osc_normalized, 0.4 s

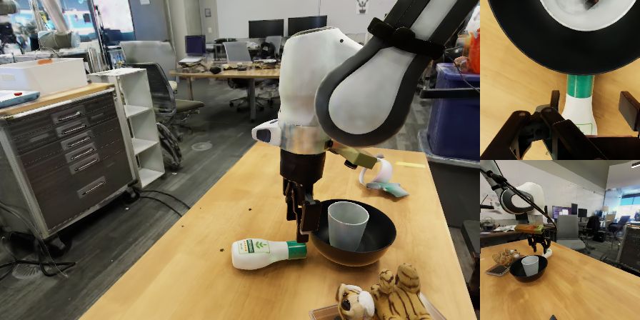R 536 -2 76, 3 3 -100, -54 84 1, 60. Camera 425 440 433, 41 -81 -42, -90 -43 -5

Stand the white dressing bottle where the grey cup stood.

[0.005, 0.003, -0.132, -0.005, 0.003, 0.015, -0.43]
